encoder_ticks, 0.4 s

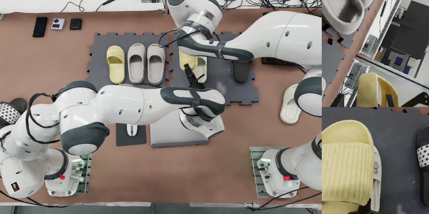R joints 37 27 10 -87 -27 107 57, 544 -126 259, 20 -30 -93, -6 -95 30, 1. L joints -62 47 -17 -84 91 91 117, 425 -92 222, 95 23 -22, 11 41 91, 54. Camera -44 24 1036, 32 2 -95, 0 -100 -2
2474,2355,2159,1063,1739,3262,2693,1,1338,2587,1850,1092,3080,3089,3375,54

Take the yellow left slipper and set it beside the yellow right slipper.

2473,2354,2159,1063,1739,3262,2692,0,1338,2587,1850,1091,3080,3087,3375,0
